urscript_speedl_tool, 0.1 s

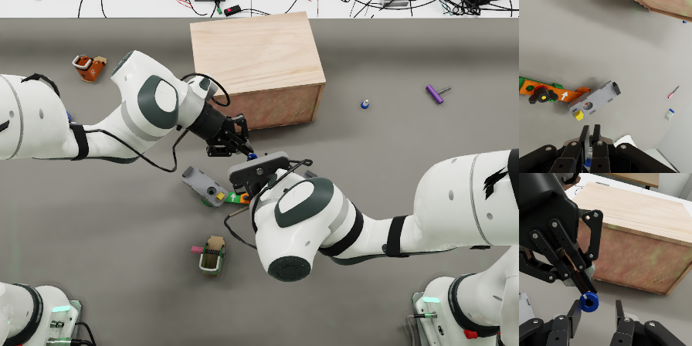R 13 809 381, -13 57 81, 95 -17 28, 42. L -14 829 421, 68 71 -17, 68 -54 49, 9. Camera 1028, 2 92 40, 100 -2 0

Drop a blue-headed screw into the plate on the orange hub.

speedl(in_tool([0.002, 0.000, 0.003, 0.00, 0.00, 0.00]), a=5) # right
rq_move(136) # right
speedl(in_tool([0.000, 0.000, 0.000, 0.00, 0.00, 0.00]), a=5) # left
rq_move(255) # left
